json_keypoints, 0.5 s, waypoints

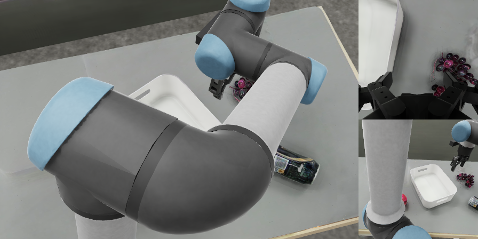R 386 -364 133, -1 6 -100, 39 -92 -6, 85. Camera -56 24 1050, 40 -23 -89, -50 -87 0
{"arm": {"points": [387.0, -370.6, 252.9, 365.3, -315.6, 136.1, 406.3, -411.9, 130.2]}}

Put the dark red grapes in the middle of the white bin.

{"arm": {"points": [398.1, -475.3, 247.8, 363.3, -435.6, 127.9, 433.1, -514.0, 127.6]}}
